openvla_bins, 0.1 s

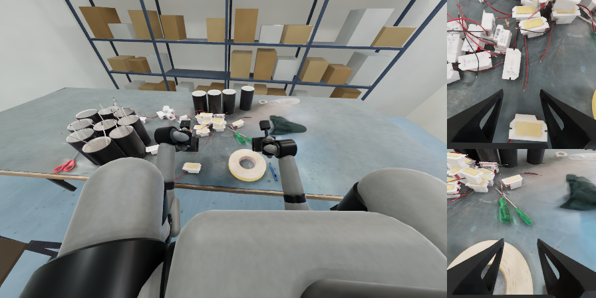R 185 -34 672, -12 -14 98, 99 -10 10, 60. L -174 -13 652, 1 13 99, 100 1 -1, 67. Base. Camera 547, 1 -69 -72

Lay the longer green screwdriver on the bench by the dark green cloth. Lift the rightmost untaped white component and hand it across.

128 128 128 128 128 128 171 128 128 128 128 128 128 193 132 127 128
